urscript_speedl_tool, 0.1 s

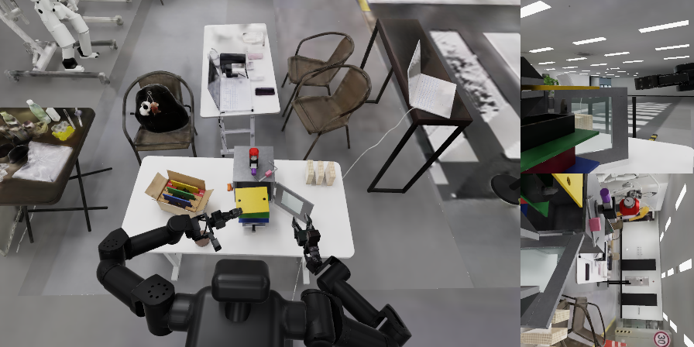R 204 1152 533, -18 11 98, 98 0 18, 44. L -71 1161 564, 91 -1 41, 0 100 3, 5. Camera 1380, 2 83 56, 100 -2 0

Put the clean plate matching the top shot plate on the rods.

speedl(in_tool([-0.004, -0.008, -0.002, 0.00, 0.00, 0.00]), a=5) # right
rq_move(147) # right
speedl(in_tool([-0.026, 0.013, 0.019, -0.02, 0.09, 0.01]), a=5) # left
rq_move(255) # left
